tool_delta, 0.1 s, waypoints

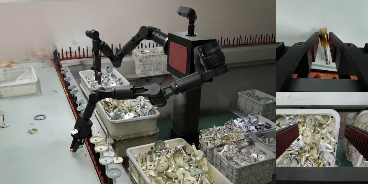R -296 711 2148, 2 100 2, -34 -1 94, 86. L -366 893 1511, -39 91 13, -58 -35 73, 21. Camera 935, 0 34 94, 100 0 0

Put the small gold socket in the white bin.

R500500500 L504504487501498499495
